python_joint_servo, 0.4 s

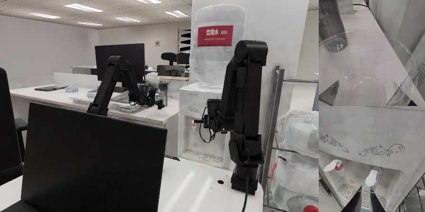R joints 38 97 14 67 21 4, 321 -124 74, 92 28 -29, 30 -96 1, 10. L joints 2 124 60 43 15 7, 546 285 53, 90 -22 -37, -23 -97 1, 73. Camera -551 -320 374, 85 47 -25, 48 -88 0
right.servo_j([0.672, 1.694, 0.242, 1.176, 0.368, 0.068])
right.gripper.move(0.010)
left.servo_j([0.039, 2.165, 1.050, 0.759, 0.269, 0.122])
left.gripper.move(0.073)

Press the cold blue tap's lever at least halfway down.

right.gripper.move(0.009)
left.servo_j([0.037, 2.156, 1.048, 0.771, 0.271, 0.121])
left.gripper.move(0.062)
